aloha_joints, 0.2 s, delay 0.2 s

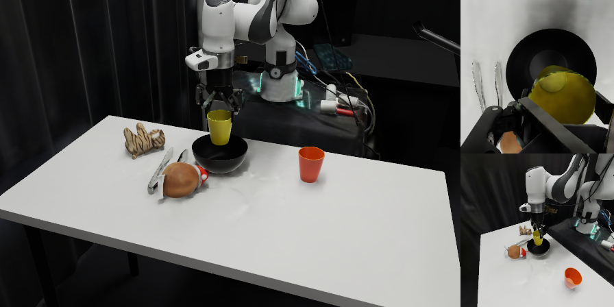R joints -4 3 -3 -142 -3 145 -7, 471 -54 162, 0 1 -100, -4 100 1, 77. Camera 1596 388 756, -81 -29 -51, -35 94 1
[-0.064, 0.056, -0.060, -2.471, -0.055, 2.535, -0.116, 0.91]

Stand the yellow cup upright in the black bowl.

[-0.066, 0.160, -0.061, -2.475, -0.052, 2.646, -0.118, 0.44]
